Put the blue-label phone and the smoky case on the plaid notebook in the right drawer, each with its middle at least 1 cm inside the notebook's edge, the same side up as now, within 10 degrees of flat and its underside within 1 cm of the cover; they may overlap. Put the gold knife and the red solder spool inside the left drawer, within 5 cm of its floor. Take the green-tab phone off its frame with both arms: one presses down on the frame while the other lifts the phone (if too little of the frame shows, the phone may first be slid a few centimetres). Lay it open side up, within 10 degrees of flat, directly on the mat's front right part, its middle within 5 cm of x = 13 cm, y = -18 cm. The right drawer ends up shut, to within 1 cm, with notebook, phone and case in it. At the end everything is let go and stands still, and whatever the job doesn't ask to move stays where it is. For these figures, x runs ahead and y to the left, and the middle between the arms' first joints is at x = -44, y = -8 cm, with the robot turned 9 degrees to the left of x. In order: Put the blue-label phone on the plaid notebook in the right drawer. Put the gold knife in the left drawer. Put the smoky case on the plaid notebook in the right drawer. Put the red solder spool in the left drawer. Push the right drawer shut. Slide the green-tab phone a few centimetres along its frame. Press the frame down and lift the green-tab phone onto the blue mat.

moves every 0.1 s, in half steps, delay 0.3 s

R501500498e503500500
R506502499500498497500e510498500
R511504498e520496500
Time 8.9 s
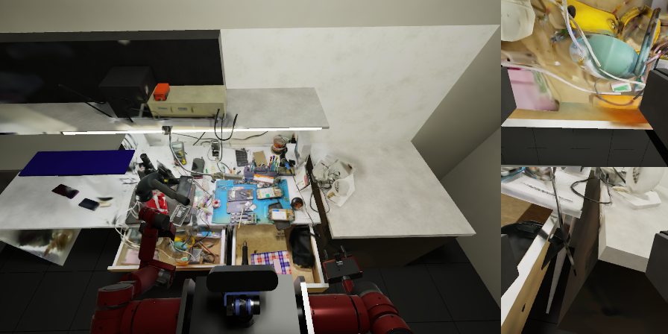C550 R600784344499535594595471512078e601753210 L381786360500600500600500503078e379763314

R517502497499496494500e531492498
R523504495497492493500e543486499
R526504494497492493500e553482498
R531502495497490490500e559478500
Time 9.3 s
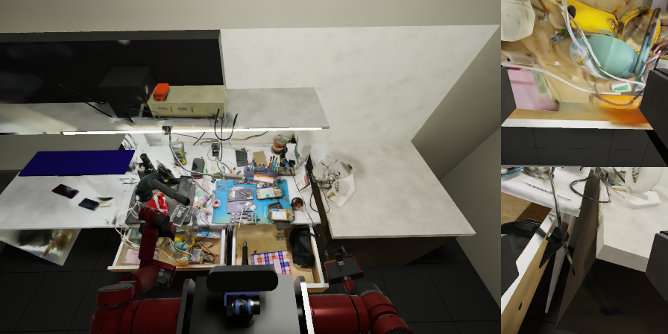C550 R602784344498536593594469514078e605752210 L381786360500600500600500503078e379763314

R535502496498488489500e566472503
R538498495498488489500e574466506
R542500496495484487500e581458511
R542496500493482485500e583452518
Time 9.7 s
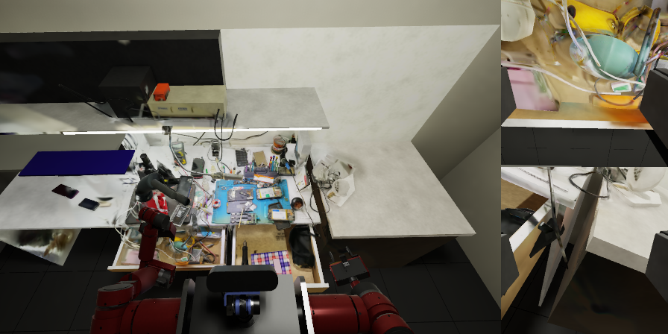C550 R608784343493537593591465521078e617747211 L381786360500600500600500503078e379763314

R542492503493482485500e586446525
R540488506492480487500e587440530
R542484510490480486500e587430540
R538480515490478483500e582424547
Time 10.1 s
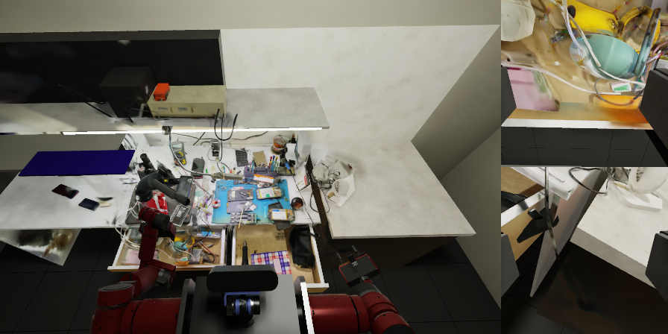C550 R617783343485542590584458533078e635737214 L381786360500600500600500503078e379763314

R532478518487478483500e580418557
R525474523486478485500e574412565
R519472528484476484500e564414575
R514470532483476483500e554414583
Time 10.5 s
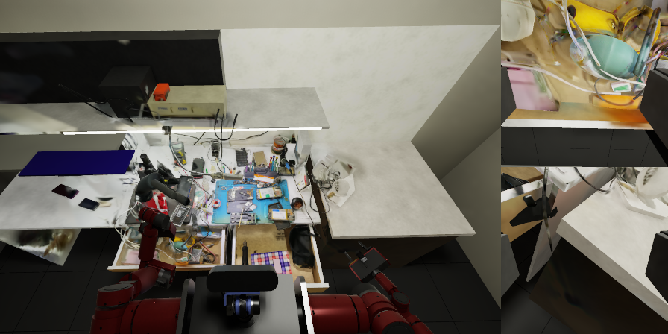C550 R626779346476552582572453551078e654719226 L381786360500600500600500503078e379763314

R509466536484476481500e544410590
R498466540483478483500e533406598
R487468542481478482500e522406607
R477466545482478480500e507408611
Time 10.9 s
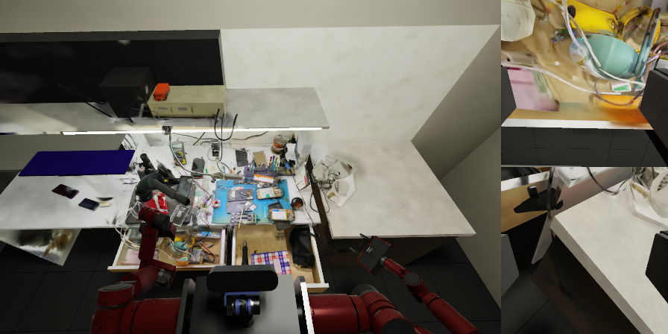C550 R628773352470564571558454567078e664702242 L381786360500600500600500503078e379763314

R467468546481480482500e494412614
R455472546481482482500e480418616
R444478544482482480500e468424617
R436472545485482480500e456428613
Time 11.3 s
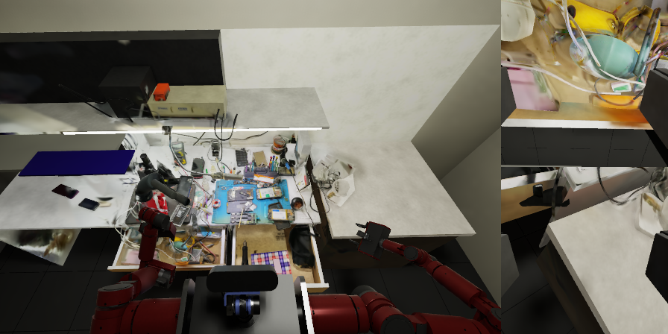C550 R624765362469577556542458580078e666683265 L381786360500600500600500503078e379763314

R426476541485484480500e445438611
R418482535487484481500e436446607
R410486529488486482500e428454601
R405490523490486480500e420462595
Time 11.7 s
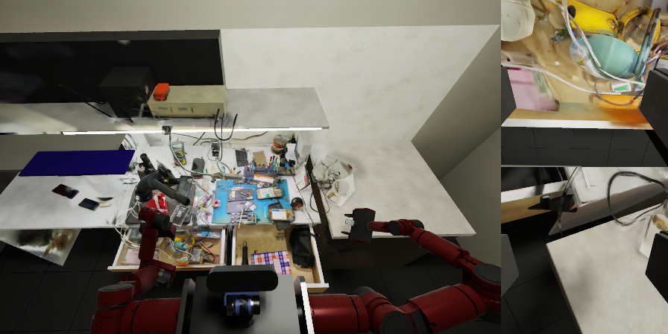C550 R608760371477588540526466590078e656667291 L381786360500600500600500503078e379763314

R401494518491486481500e414470589
R399498511493488485500e411476579
R394500503495490487500e411482569
R397502495495490487500e409488562
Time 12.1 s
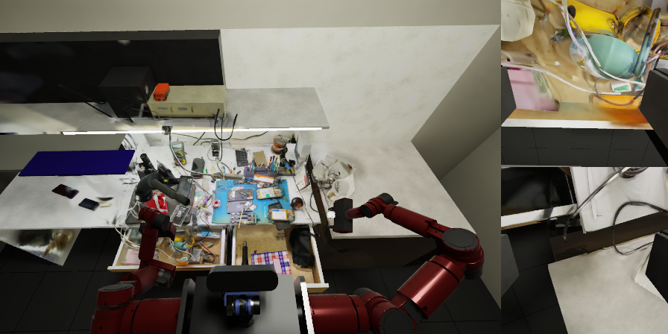C550 R588758376486594532514470594078e639659311 L381786360500600500600500503078e379763314

R399504489497488488500e410492554
R403506484498490489500e413496546
R406506480497492490500e417500537
R414506475497492493500e423502531
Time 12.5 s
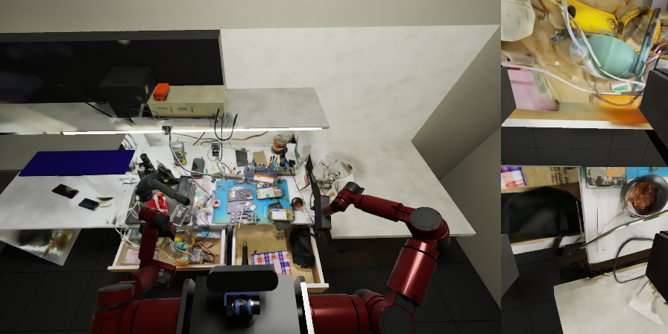C550 R570759375492596528506472596078e623656322 L381786360500600500600500503078e379763314

R423508474499492494500e431504524
R433508474499494494500e437504519
R441506475499496494500e443504514
R451506479501496496500e453506511
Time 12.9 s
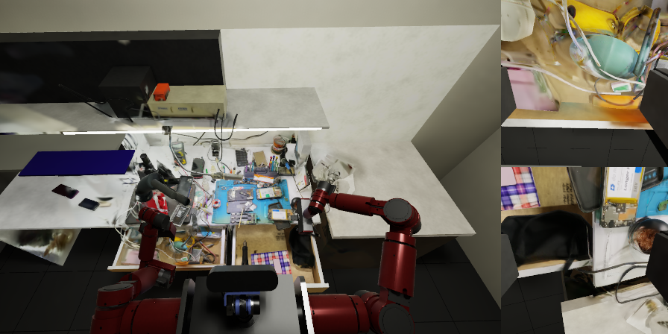C550 R551760370496596526500474596078e607656329 L381786360500600500600500503078e379763314

R461506482e465504507
R473504486498496499500e475502504
R484502491e486502502
R494500498e494502501
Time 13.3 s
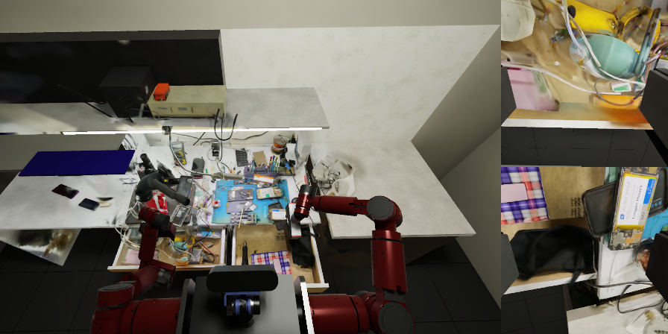C550 R541761366498596526498474596078e597657332 L381786360500600500600500503078e379763314

hold
hold
hold
hold
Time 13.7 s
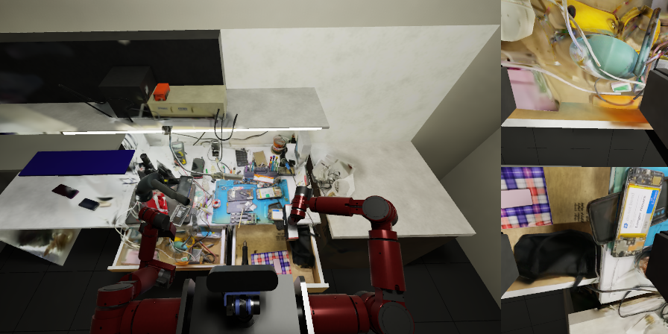C550 R539761365499597526496474597078e595657332 L382786360500600500600500501078e379764313

R500502503 L510502503501510498500
R501504506 L519502504503518500500
R500510514498502499500 L540506506507536497500
R499516522 L558508512508554496500
R500522527497502500500 L565510512508560496500
R500526534 L569510513511564495500
R498532540496504499500 L578510514512564494500
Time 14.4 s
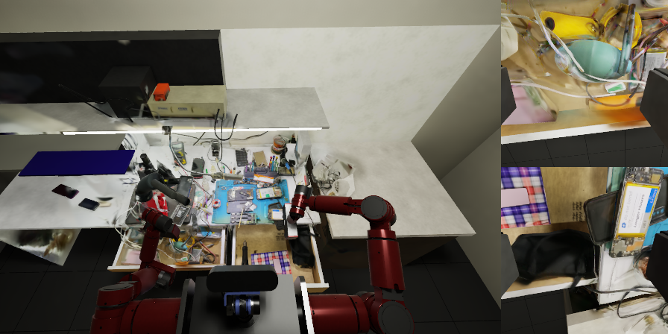C550 R539764369499597525497475597078e594661334 L392787362504600505595498469078e379764313

R499534543494504501500 L584510516512562494500
R500536544494502501500 L586508517512548494500
R502536546496504499500 L588506519510534493500
R497536545496504499500 L594502520509518491500
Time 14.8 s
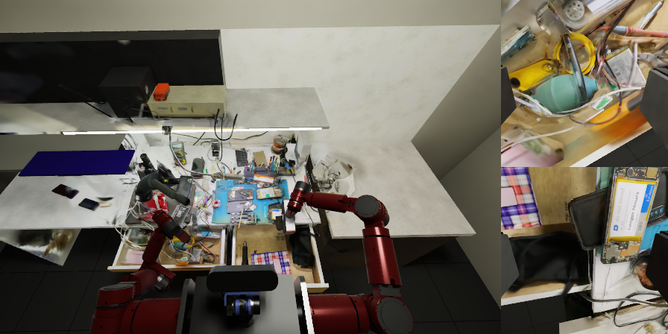C550 R539769377499597522499478597078e593667338 L407789365512599510573498431078e380764314

R497534545494504501500 L595500522510506490500
R498532540 L613498524511494488500
R499532539497502500500 L627496525509486487500e586498500
R499528532496502499500 L632486518506478492500
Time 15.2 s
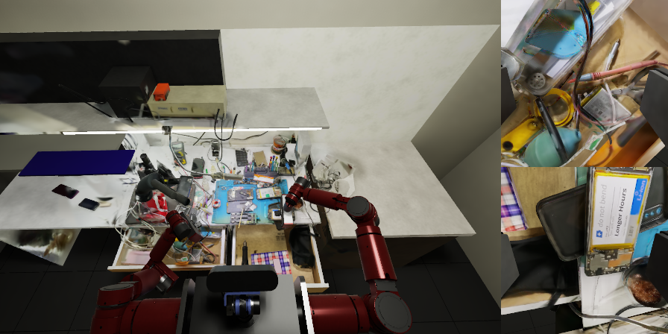C550 R539777389500598519502481598078e590678343 L431790371521596517562501422078e390764315

R499524526 L633480514503466495500
R496518522497502500500 L621478510502468497500
R498514516 L604478503500470497500
R499510512 L570482501501478498500
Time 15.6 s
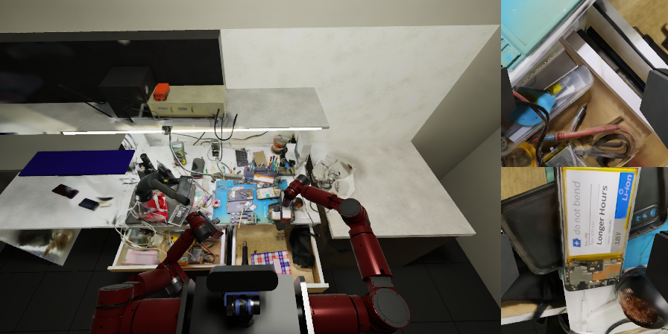C550 R539782395501599517502483599078e587684345 L455788376521594526576501435078e405761316

R498506506 L544488500500490500500
Re490494497 L519496501e506488509
Re492492497 L504496501e494496508
R503498502
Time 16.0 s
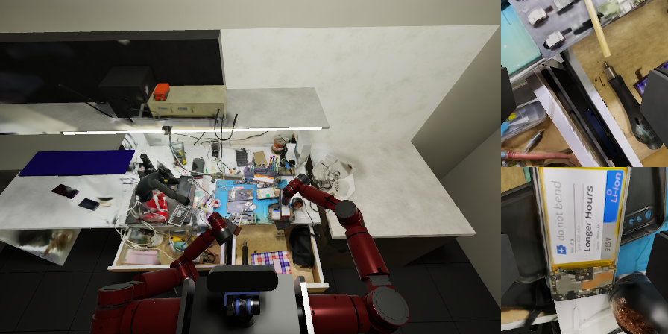C550 R539784398501599516503484599078e585687346 L471785376517594529586500448078e418756316

hold
hold
hold
hold
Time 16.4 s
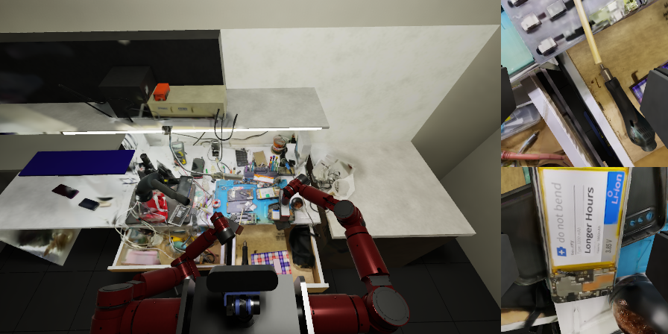C550 R539784398500599516503484599078e584687345 L471784376517594529586500449078e419755317

L506500509
L509500519500498500500
L519496538500496500500
L529496555500496500500
L532492565500494500500e507434545
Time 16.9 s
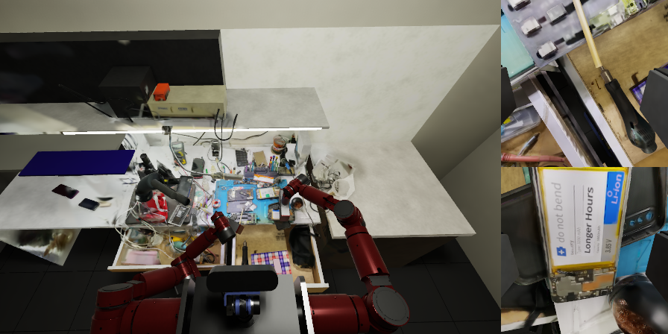C550 R539784398501599516503484599078e584687345 L472784378517594529586500449078e420752319

L534492569500494500500e509420549
L523490564
L521492550502496501500
L516494533
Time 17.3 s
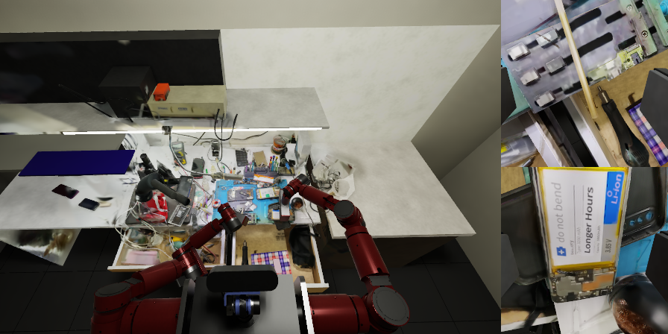C550 R539784398501599516503484599078e584687345 L480784393516594529588499453078e423739326

L510494517
L506496509e496476512
Le493486510
L495500504
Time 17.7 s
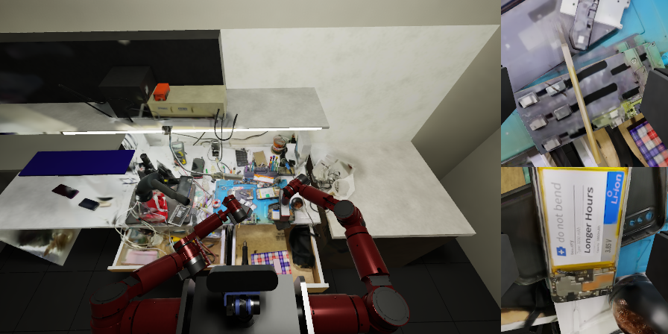C550 R539784398501599516503484599078e584687345 L483783399516594530589500454078e426730330

hold
hold
R500504500 L497502493500496500500
R500506500 L497504488500494500500
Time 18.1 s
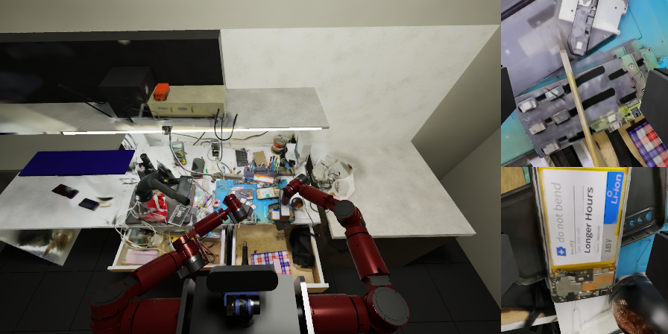C550 R539785398501599516503484599078e584687345 L483783399516594531589500455078e425729330

R497514500 L495512477500490500484
R496520502 L492516467500486500484
R494526501 L489520460498484499481e481542492
R494528501 L489520457498482499485e483540490
R497526500 L488518459500482503481
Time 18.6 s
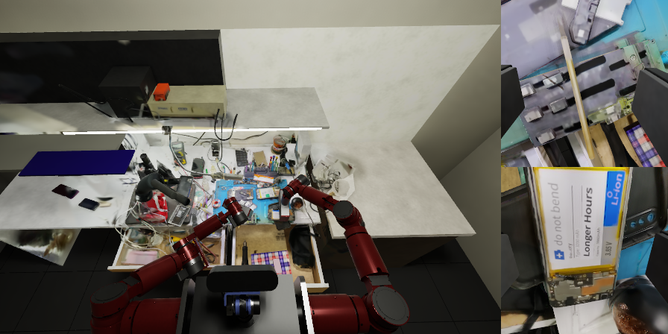C550 R539787398500599516503484599078e583689346 L482784395513594532592500462063e424734329

R497522500 L491520457500482500484
R499518502 L494518461498486499484
R499514502 L491518464500488500488
R500506503 L495520479500492500493
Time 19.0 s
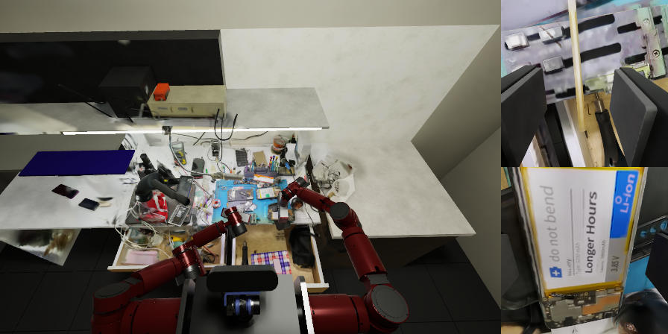C550 R538792399500599516503484599078e582692346 L479788386508594534597500476036e422743325

R499502504 L498524489498496499500
R499502504 L498518496e509514484
L500516500e510510485
L504510498
